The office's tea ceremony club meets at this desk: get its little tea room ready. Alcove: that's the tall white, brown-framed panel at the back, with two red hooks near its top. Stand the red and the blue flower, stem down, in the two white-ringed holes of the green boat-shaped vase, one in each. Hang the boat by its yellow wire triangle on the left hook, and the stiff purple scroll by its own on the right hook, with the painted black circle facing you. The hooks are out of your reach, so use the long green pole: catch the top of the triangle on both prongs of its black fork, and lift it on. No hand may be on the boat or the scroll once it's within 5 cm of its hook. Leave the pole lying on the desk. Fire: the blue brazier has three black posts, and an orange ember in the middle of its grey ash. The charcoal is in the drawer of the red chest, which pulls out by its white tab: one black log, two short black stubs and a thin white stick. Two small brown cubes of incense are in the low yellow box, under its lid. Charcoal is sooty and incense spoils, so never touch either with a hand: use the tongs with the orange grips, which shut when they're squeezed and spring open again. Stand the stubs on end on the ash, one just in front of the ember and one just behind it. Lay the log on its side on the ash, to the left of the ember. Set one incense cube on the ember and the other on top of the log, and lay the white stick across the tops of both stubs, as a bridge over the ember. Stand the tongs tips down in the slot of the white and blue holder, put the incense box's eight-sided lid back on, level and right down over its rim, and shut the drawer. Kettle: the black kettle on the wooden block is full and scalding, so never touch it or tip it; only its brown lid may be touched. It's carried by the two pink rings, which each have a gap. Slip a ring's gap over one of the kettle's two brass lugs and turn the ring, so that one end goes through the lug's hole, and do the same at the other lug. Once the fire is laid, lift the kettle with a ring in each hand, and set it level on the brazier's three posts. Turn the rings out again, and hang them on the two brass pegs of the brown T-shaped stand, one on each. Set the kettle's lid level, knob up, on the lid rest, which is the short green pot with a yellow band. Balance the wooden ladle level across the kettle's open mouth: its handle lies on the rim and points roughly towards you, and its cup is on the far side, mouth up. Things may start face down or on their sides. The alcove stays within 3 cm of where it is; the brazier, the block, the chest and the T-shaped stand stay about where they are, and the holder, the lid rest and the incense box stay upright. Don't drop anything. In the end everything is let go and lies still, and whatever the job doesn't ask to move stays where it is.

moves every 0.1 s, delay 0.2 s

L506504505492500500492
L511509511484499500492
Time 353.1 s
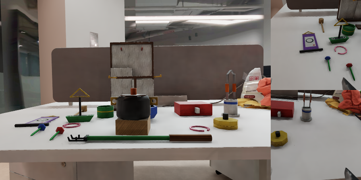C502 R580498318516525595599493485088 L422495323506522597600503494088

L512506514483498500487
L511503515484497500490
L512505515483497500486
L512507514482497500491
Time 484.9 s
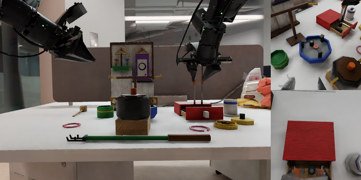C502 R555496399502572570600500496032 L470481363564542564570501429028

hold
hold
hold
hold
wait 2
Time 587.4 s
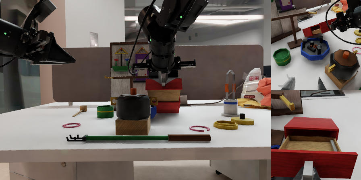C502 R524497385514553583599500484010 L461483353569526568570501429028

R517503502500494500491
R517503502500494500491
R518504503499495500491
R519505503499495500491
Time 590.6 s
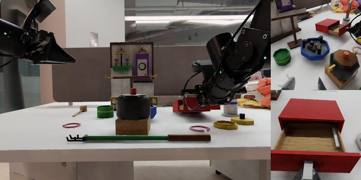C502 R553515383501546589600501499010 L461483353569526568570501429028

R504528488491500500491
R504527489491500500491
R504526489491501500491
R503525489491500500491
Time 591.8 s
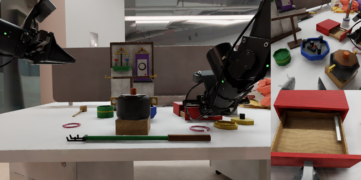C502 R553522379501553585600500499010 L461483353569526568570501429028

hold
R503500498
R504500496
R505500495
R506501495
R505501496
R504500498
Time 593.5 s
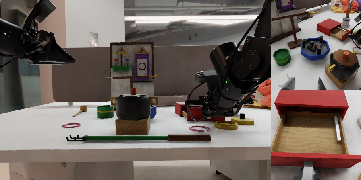C502 R555523378503553585600500497012 L461483353569526568570501429028

R487494504502495503500
R487494504502494503500
R490495503502496502500
R493495503502497502500
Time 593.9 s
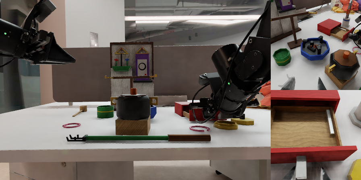C502 R558524377506555583600498494029 L461483353569526568570501429028

R495496502
R498498501
hold
hold
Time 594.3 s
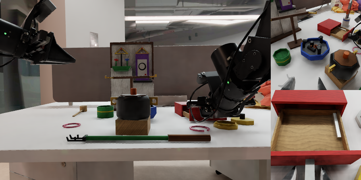C502 R556523377502554584600500497029 L461483353569526568570501429028

hold
R501490495
R502481489
R507480494498499499500
R511486501495498499500
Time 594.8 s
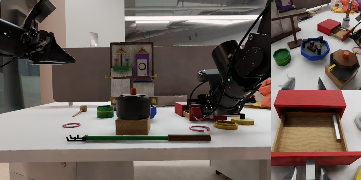C502 R556520377502553585600501498029 L461483353569526568570501429028

R516489507494498499507
R516488508494497499507
R519485511493496499509
R523482514492495499506
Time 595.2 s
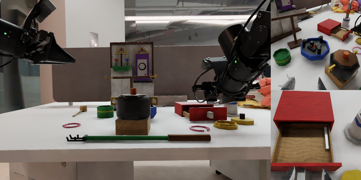C502 R560513378500555584600501499034 L461483353569526568570501429028

R532477519491494498511
R537475522489493498509
R531483518489494499506
R521496509489495499500
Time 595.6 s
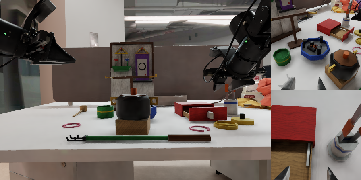C502 R571502387496560580600500505046 L461483353569526568570501429028

R512503505490495500500
R510501505493496500500
R508501503495497500500
R507502502496498500500
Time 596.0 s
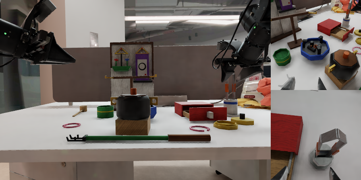C502 R580496393493567574600499510050 L461483353569526568570501429028

R505502502496498500500
R505502502496498500500
R505502502497498500500
R505503502497499501500
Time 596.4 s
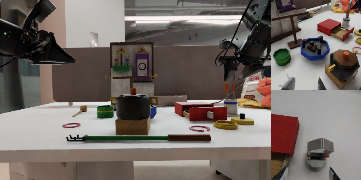C502 R583495395492570571599499512050 L461483353569526568570501429028

R505502502496499501500
R504502501497499500500
R502503499
R500505498
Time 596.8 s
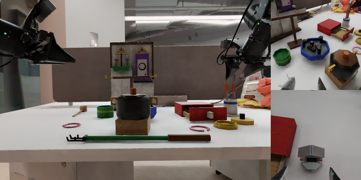C502 R585494396491571570599499513050 L461483353569526568570501429028

R499504498
R499504498
R499504499
R499504499
R499503499
hold
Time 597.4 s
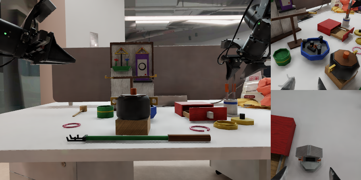C502 R586495396491572569599499513050 L461483353569526568570501429028

hold
hold
R499506505
R499510509
R499511511
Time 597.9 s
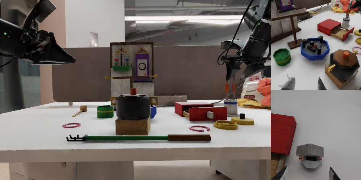C502 R586495396491572569599500513050 L461483353569526568570501429028

R499507510
R499504509
R500502507
R501502506
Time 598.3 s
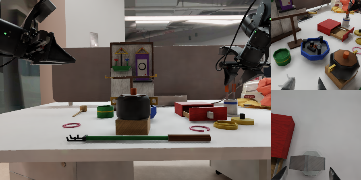C502 R585500399491573568599500514050 L461483353569526568570501429028

R500503507
R500504507
R500504506
R501501504
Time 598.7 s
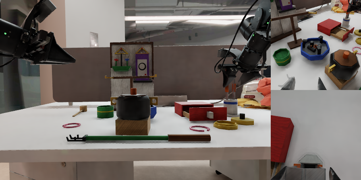C502 R585502401490573568599500514050 L461483353569526568570501429028

R501498503
R501498502
R501498502
R501499502
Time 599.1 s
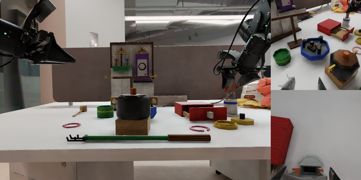C502 R585503402490573568599500514050 L461483353569526568570501429028

hold
hold
hold
R500499501500500500479
R500499500500500500479
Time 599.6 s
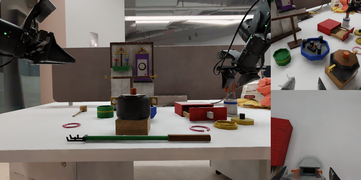C502 R585502402491572568599500513050 L461483353569526568570501429028

R500500500499500500488
R500501499
hold
hold
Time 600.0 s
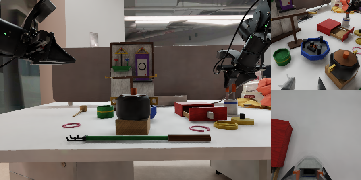C502 R585502403491572569599500513032 L461483353569526568570501429028

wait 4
R500485499
R500469498
R499456499
R499450499
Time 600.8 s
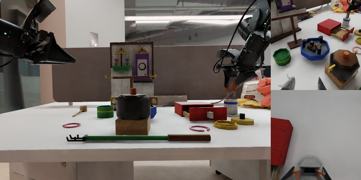C502 R585500402491574567599500513032 L461483353569526568570501429028

R485467496501502502486
R470486491500505504486
R461497491500506506490
R476496496502504504492
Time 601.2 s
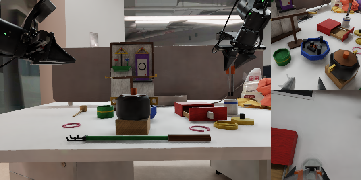C502 R582486401492573568599501511027 L461483353569526568570501429028

R486499500503504503491
R490505500503505502491
R486507499503504502490
R485503501503503503490
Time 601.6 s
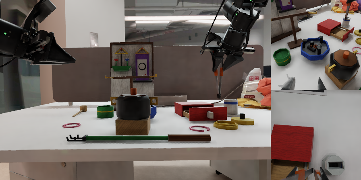C502 R572489399491574566600506507026 L461483353569526568570501429028

R490499502504503502490
R496497503504502501490
R500498503503501501490
R501499504503501501490
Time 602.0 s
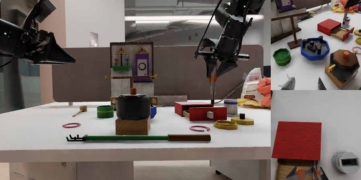C502 R567493397491574566600508504026 L461483353569526568570501429028

R500501503
R500502503
R501502503
R501502504
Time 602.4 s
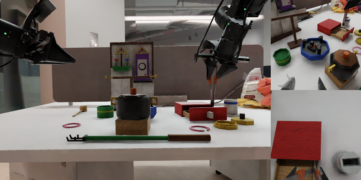C502 R567495397491574567600509503026 L461483353569526568570501429028

R500500504
R500498504
R501498503
R501499503
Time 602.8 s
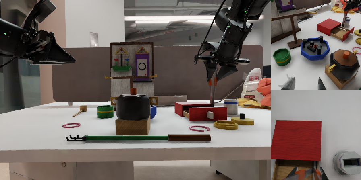C502 R567496397491573567600509503026 L461483353569526568570501429028

R500498503
R500498503
R501499502
hold
hold
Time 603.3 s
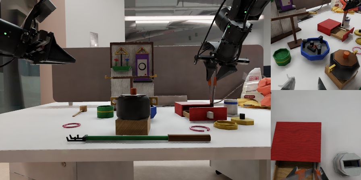C502 R567496398491572568600509503026 L461483353569526568570501429028

hold
R500502500
R500505499499500499490
R500506499499500498490
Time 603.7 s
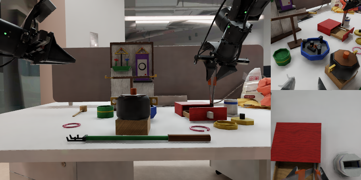C502 R567496398491572569600509503026 L461483353569526568570501429028

R501507499498500498490
R500506499
R500506499
R500504500
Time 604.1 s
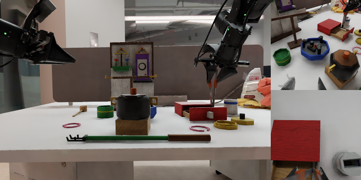C502 R567498398492573568600508502026 L461483353569526568570501429028

R499504500
R500503500
R500503500
R499502499
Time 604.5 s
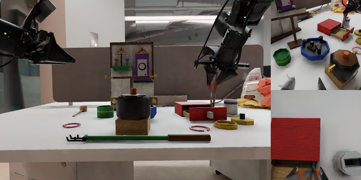C502 R567500398492574567600508502026 L461483353569526568570501429028

R498503496
R497503493
R496503491
R495503489
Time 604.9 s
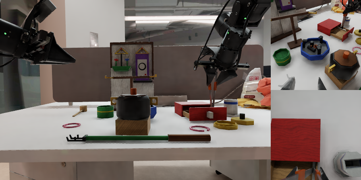C502 R567500398493573568600508502026 L461483353569526568570501429028

R495503489
R495503489
R496503489
R497500490
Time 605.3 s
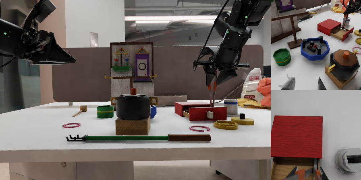C502 R565500395493573568600507503026 L461483353569526568570501429028

R498494494
R499491496
R500490497
R500492498
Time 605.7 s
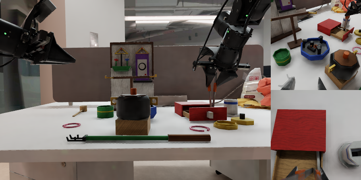C502 R564501393492574567600508503026 L461483353569526568570501429028

R500493500
R500494500
R500495499
R500496499
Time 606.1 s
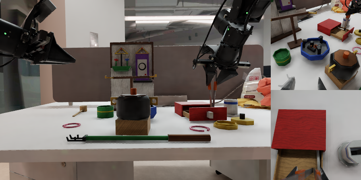C502 R564500392492574567600508503026 L461483353569526568570501429028

R500495500
R500496500
R500498500
hold
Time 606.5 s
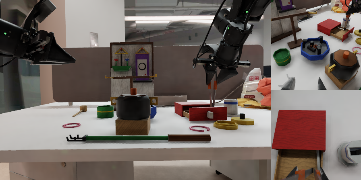C502 R564499392493574567600507503026 L461483353569526568570501429028

R500499500500500500509
hold
hold
R500500500500500500509
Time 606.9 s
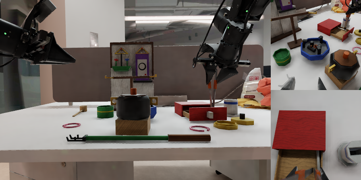C502 R564499392493574567600507503027 L461483353569526568570501429028

hold
hold
hold
hold
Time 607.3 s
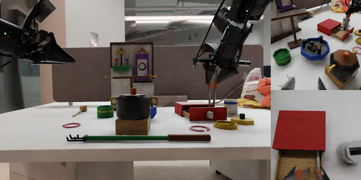C502 R564498392493574567600507503028 L461483353569526568570501429028

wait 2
R497501503500500497500
R494503505501500495500
R494505505500499496500
R496508504499500496500
R497507505500500496500
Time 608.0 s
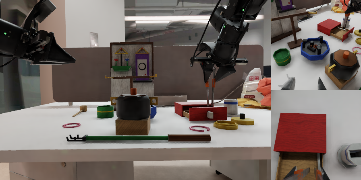C502 R562498393495573568600504503028 L461483353569526568570501429028

R497507504500500496500
R497509503
R499508503
R501507502
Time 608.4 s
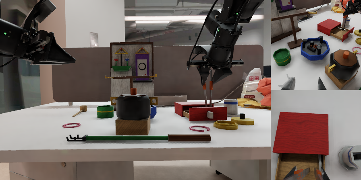C502 R561499394498574568600500503028 L461483353569526568570501429028

R501506501
R501506500
R501506500
R501506501
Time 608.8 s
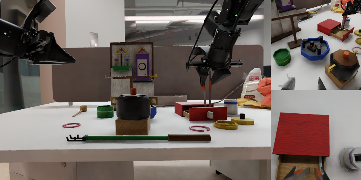C502 R561500395498573568600500503028 L461483353569526568570501429028

R501505501
R501504500
hold
hold
hold
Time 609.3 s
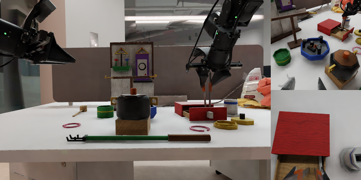C502 R561501395498574568600500503028 L461483353569526568570501429028

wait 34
R500495500
R500489500
R502489503
R504490506
R505494507
R506499505
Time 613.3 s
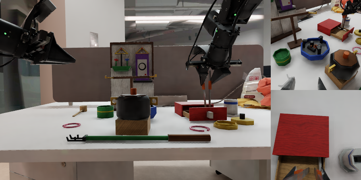C502 R561498396498573568600499503029 L461483353569526568570501429028

R504500504
R503498505
R503498506
R504498506
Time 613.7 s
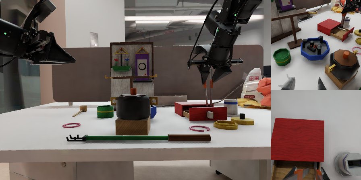C502 R563498398499574568600499503029 L461483353569526568570501429028

R503499503
hold
hold
hold
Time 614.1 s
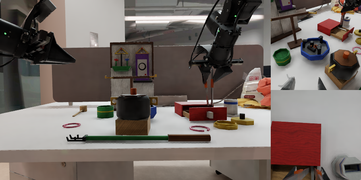C502 R565498400499574568600499503029 L461483353569526568570501429028

R498499500
hold
hold
hold
R500502500
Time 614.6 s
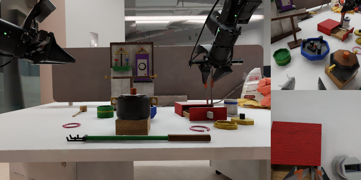C502 R565498400498574568600499503029 L461483353569526568570501429028

R500504500
R500505500500500499500
R500506500
R501504501
R502503501
R502502501
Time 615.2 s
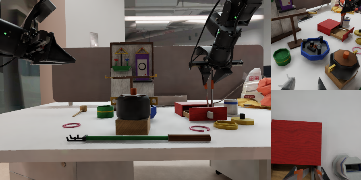C502 R565499400498574567600499504029 L461483353569526568570501429028

R501502500
R501503500
R501503500
R500503501
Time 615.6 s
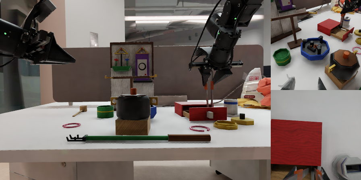C502 R565500400498574567600499504029 L461483353569526568570501429028

R500504501
R501504500
R501505500
R500503500
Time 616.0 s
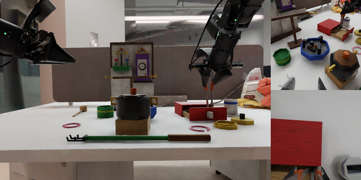C502 R565501400498574567600499504029 L461483353569526568570501429028

hold
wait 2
R501501501
R501502500
hold
